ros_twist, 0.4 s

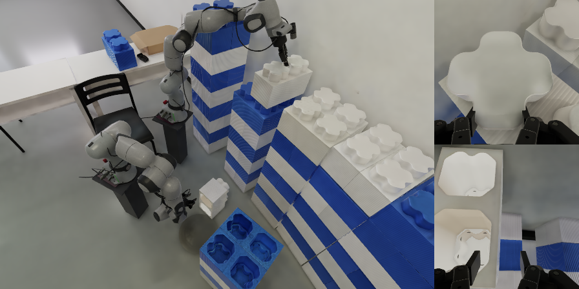R 372 -116 259, 22 84 -49, -97 25 -2, 54. L 665 466 1168, 52 12 -85, 26 -97 3, 54. Camera 830 -780 1866, -26 58 -77, 89 46 5

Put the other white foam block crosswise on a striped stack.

right_twist: {linear: {x: -0.001, y: -0.002, z: 0.001}, angular: {x: -0.01, y: 0.00, z: 0.00}}
right_gripper: {position: 0.054}
left_twist: {linear: {x: 0.000, y: 0.000, z: 0.000}, angular: {x: 0.00, y: 0.00, z: 0.00}}
left_gripper: {position: 0.015}
